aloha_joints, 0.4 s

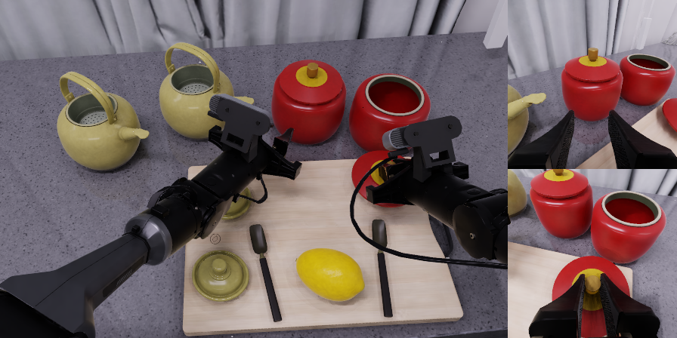R joints 11 85 -50 0 5 -1, 415 -210 78, 78 17 -60, 21 -98 0, 18. L joints -34 116 -80 9 -16 -9, 492 -44 94, 78 -56 -29, -58 -81 1, 39. Camera 15 32 641, 59 -5 -80, -9 -100 0
[-0.588, 2.024, -1.395, 0.163, -0.283, -0.150, 0.39, 0.190, 1.483, -0.868, 0.005, 0.083, -0.017, 0.18]

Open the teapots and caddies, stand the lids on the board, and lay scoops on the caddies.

[-0.588, 2.027, -1.394, 0.162, -0.280, -0.152, 0.40, 0.191, 1.526, -0.857, -0.008, 0.066, -0.010, 0.04]
